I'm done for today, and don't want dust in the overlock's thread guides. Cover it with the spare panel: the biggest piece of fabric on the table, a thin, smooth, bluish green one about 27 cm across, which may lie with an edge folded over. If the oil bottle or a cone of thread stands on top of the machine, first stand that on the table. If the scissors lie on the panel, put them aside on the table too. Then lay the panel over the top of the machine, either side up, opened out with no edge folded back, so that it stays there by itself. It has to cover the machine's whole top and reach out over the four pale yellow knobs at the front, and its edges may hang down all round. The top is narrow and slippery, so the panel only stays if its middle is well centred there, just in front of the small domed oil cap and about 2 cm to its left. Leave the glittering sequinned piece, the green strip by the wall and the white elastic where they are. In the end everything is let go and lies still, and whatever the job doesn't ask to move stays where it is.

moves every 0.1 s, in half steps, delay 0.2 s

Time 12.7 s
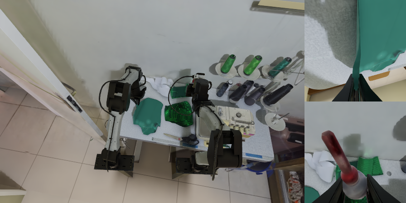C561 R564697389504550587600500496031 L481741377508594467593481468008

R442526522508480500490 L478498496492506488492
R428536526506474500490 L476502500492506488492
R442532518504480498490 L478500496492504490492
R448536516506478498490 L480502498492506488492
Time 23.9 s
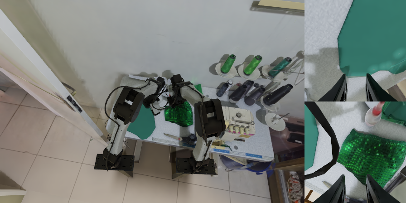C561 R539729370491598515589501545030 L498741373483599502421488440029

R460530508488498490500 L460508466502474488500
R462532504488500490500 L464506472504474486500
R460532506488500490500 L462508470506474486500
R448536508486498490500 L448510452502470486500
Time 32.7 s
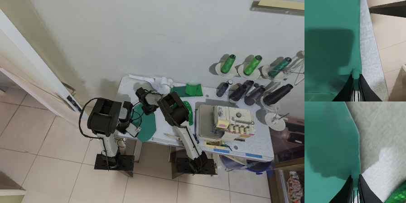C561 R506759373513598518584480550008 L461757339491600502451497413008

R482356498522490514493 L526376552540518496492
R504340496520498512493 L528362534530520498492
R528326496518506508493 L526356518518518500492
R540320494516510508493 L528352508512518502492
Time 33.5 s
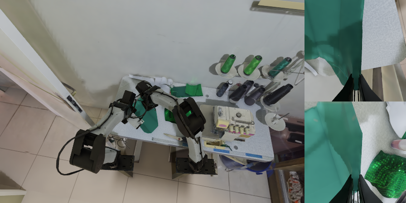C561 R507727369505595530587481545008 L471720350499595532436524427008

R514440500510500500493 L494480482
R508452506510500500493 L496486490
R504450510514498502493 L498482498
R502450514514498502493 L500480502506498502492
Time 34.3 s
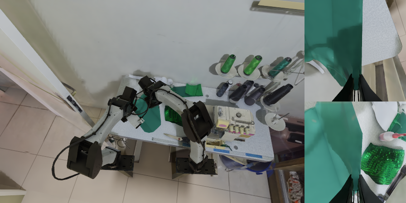C561 R511715367506595531589481542008 L472712348500595531432522430008

R498500508
R498506504
R498506502
R498506502
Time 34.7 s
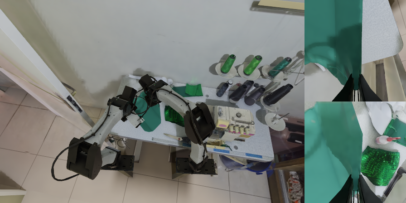C561 R511711368506594534588480542008 L472711348499595532433523430008

R498506502
R498506502
R498506502
R500506502
R500506500
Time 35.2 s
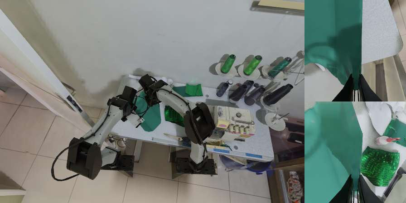C561 R511711368505594534588480542008 L472711348499595532433523429008

R500506500
R500506498
R500506498
R500504498
hold
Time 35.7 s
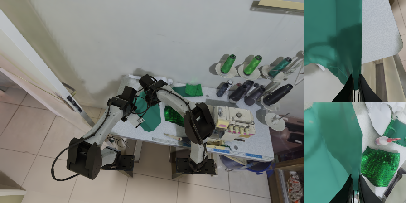C561 R511712369505594534589480542008 L472711348499595532433523429008

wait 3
R534470490502506498493 L532468500508508498492
R568438480504514496493 L562436498514516496492
R600410472506520494493 L586412498518520494492
R616386466510522494493 L588408494518518492492
R610398464510520494493 L576432492512512494492
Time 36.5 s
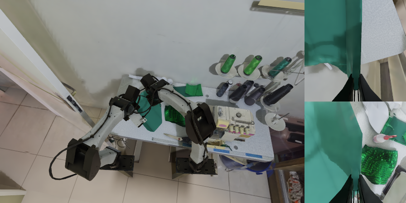C561 R516709368508594534590479539008 L478704349503593537429528435008

R600424466506516492493 L566452490508510496492
R592444468502514492493 L562466494504508498492
R566466474500508492493 L542486496
R568470476498508494493 L550492500498504500492
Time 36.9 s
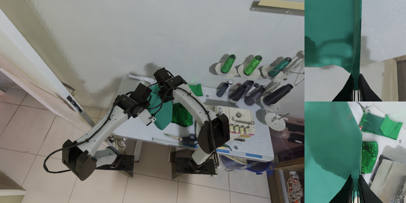C561 R531694366513592538593476528008 L492690349512587547424539447008

R574470476498508494493 L558492502498506498492
R588466476500508494493 L576484504498508496492
R570470476500506494493 L558490504498506496492
R566472476500504494493 L560494504498504496492
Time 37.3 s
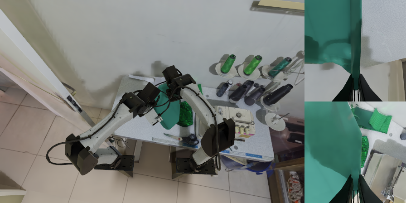C561 R542691364518592536594473522008 L501686348515587547422540451008

R570476478498504494493 L564498504498506496492
R586476478498506494493 L582494506498508496492
R568480478500506496493 L564498506498506496492
R562480476500502496493 L564498506500506496492
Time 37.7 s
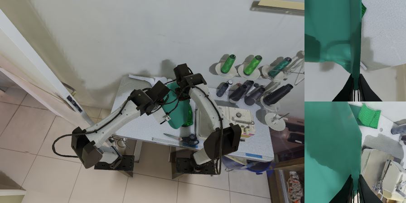C561 R554687363522591535594471517008 L511683349520586547421542455008

R564480478500502496493 L570498506500506496492
R582480478498506496493 L588494506500510494492
R562482478 L568500506500506496492
R556484478498500498493 L566504504498506494492
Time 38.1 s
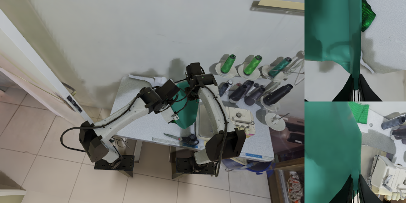C561 R567685362526591533594468512008 L522680349524585546420545459008

R558484480498498500493 L572504504498504492492
R576484478498500498493 L590500504496506490492
R558484482 L572506504496504492492
R552484484500496498493 L572508502496504492492
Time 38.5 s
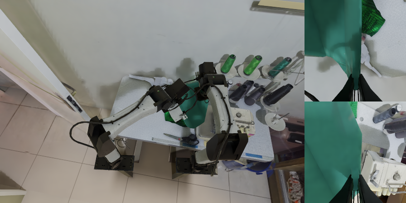C561 R581685360530591529594467507008 L534678350529584546420547463008

R556486486500496498493 L576510500494504490492
R574486484 L594508500494504486492
R556486488502498498493 L574512498494504490492
R552488492500494498493 L574514500494502490492
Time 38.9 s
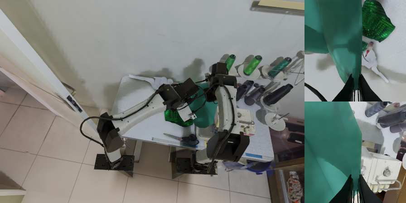C561 R590685358532591526594466506008 L544677349533583544421550465008

R556492494498494498493 L580510500494502488492
R574494494498498496493 L596510500492504484492
R558494496 L574516498492502490492
R556496496498496496493 L572520496492502490492
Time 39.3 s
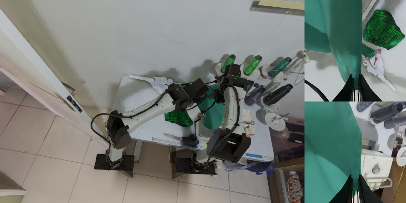C561 R602685355533591524593465505008 L555677349539582541423553466008

R562494494498494498493 L578518494494502488492
R578496492498498496493 L590518492492504486492
R560496494 L574522494494502488492
R556498496498494498493 L574526492494500486492
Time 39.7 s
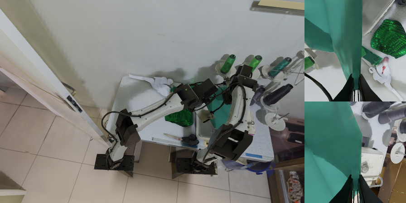C561 R613686353535592520593464504008 L566677348544581539425557466008

R560498494500492498493 L578526490494498482492
R578498492500494498493 L598524488494498476492
R560498494 L584520490496500480492
R558500496498494498493 L582526488496498478492
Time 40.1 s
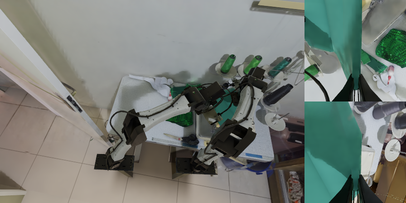C561 R624687351536592517593463504008 L575679345548580536428560466008

R560504494498494498493 L584528488496498474492
R574508494498494498493 L594532484496498470492
R558506494 L578536486494498476492
R548514500494494500493 L564560482484494488492
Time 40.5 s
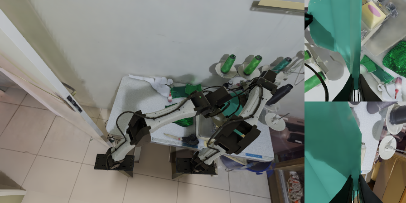C561 R635690348536592513593463505008 L585680342556575536434566465008

R538518504492492502493 L552568482478490496492
R538522506490492502493 L546568480474488498492
R524518500492496502493 L534554482480492498492
R512514498492496502493 L518548478480494500492
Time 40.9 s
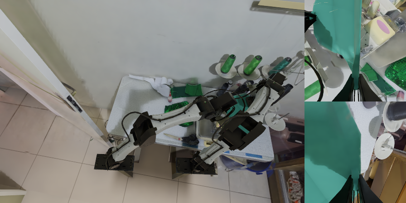C561 R644694347536593510593464507008 L593686340559573535439568459008

R506508502494496500493 L510544480480494502492
R504510504494498500493 L508550482480494504492
R502512504494498502493 L508552484480496504492
R502510502494498502493 L508552484482496504492
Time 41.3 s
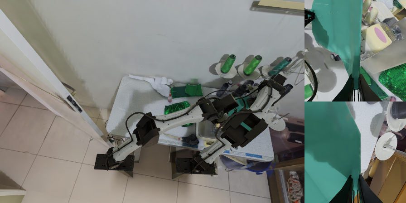C561 R647698347534594506593465510008 L595689338557576532441565451008

R504506502494498500493 L508550484484498504492
R502506502494498500493 L508550486484498506492
R500508502494498502493 L508554486484498506492
R498504502 L508552486486498506492
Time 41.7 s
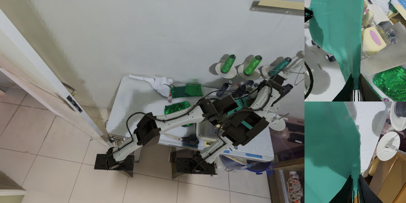C561 R648700347533594503594466511008 L594691337556578529442561446008

R496500502 L508544490490500504492
R496496502 L508536492492500504492
R494494502 L508536492494500504492
R494494502 L508536494494500504492
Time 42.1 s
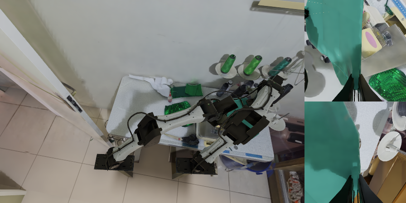C561 R649702347533594501594467511008 L594694336554579527442559443008

R494494500 L510534494494502502492
R494496500 L510532496
R494498500 L508520496
R496500500 L506510498
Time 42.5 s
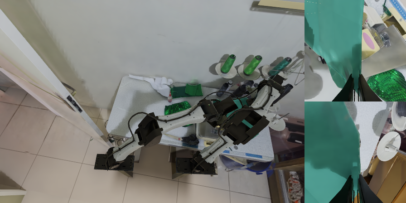C561 R648701347533594501594467512008 L594696336553581525442557442008

L504504500
hold
hold
L502496500
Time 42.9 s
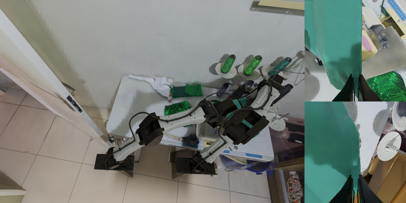C561 R648701347533594501594467513008 L594699335553581524441556441008

L500494500
hold
L498496500
L498496500
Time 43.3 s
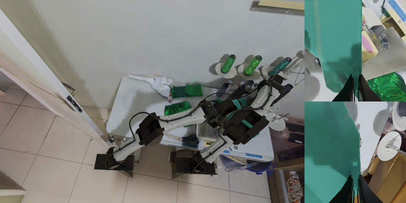C561 R648701347533595501594468513008 L595699335554581524441556442008

L498496500
L498496500
L500496500
L500494500
L500494500
L500494500
L500496500
L500494500
L500496500
R500500500500500500521 L500496500502500500520
R500500500500500500521 L500496500502500500520
R500500500500500500516 L500496500502500500516
L500496500
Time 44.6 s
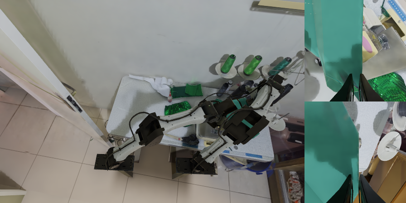C561 R648701347533595501594468513020 L595699335553581524441556442019

L500496500
L500496500
L500496500
L498496502
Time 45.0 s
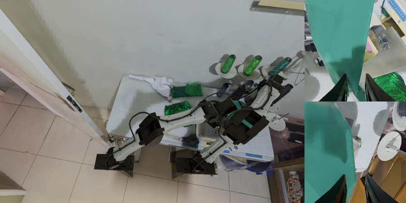C561 R648701347533595501594468513028 L595699335553581524441556442027

R498464494510500498500 L470464496
R496426488520500496500 L442432490
R484404472528500494500 L422422496
R474390460536500492500 L418422506
R466398454536500492500 L428444512
R470438468524500496500 L446484516
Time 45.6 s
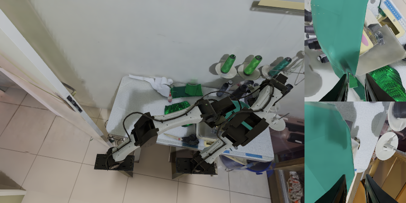C561 R647694346533594507593466510028 L589690333554580524441557442027

R474464478518498498500 L454506516494498508500
R478480480514498502500 L458510510494500508500
R478476476514498500500 L458502508494502506500
R482464478516500496500 L460492506
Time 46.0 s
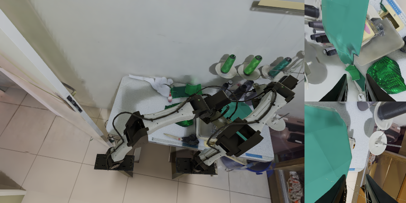C561 R643683340536591518592462505028 L582684335555580526442558443027

R482464482516498496500 L464486506
R484472486512498498500 L470492504
R488480486510498498500 L472498504
R486484486510500500500 L474502504
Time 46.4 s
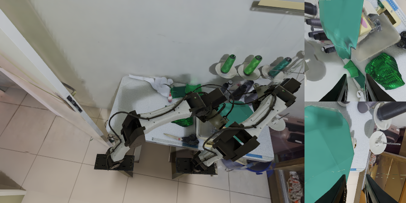C561 R641679337537590523592461503028 L578682337554580526442558443027

R486482484510500498500 L472502504
R486478484510500498500 L474500504
R488484488508500498500 L478500502
R490488492506500498500 L482502500
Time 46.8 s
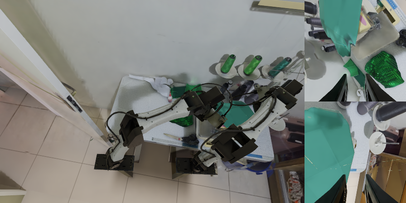C561 R640678336537589526592461502028 L576681337554580526441557443027

R492494494 L484504500
R494494494 L486506500
R494494494 L488502500
R494494494 L492500500
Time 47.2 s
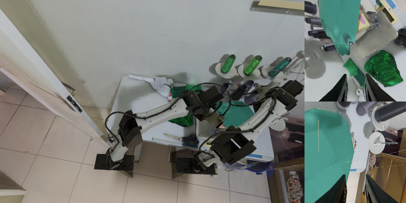C561 R639677336537589527592461502028 L574681337553581525441557442027

R496492494
R500494498
hold
hold
